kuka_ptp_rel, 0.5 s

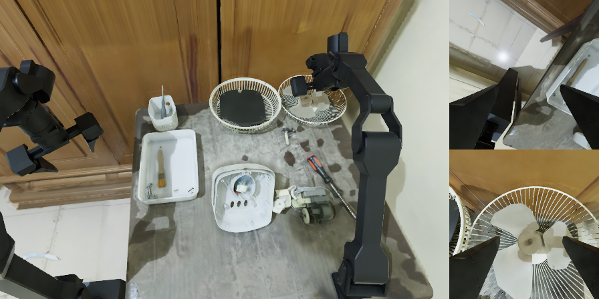R joints -8 139 127 -44 -8 -12, 602 -367 84, 56 6 -83, 12 -99 1, 86. L joints 3 97 96 -85 0 -29, 313 325 181, 6 0 -100, 53 -85 3, 86. Camera -61 -6 710, 57 -5 -82, -9 -100 0

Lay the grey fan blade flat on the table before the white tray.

R: PTP_REL {A1 -0.08, A2 5.11, A3 6.33, A4 -4.53, A5 -0.11, A6 -0.56}
R: GRIP(59.6)
L: GRIP(85.4)
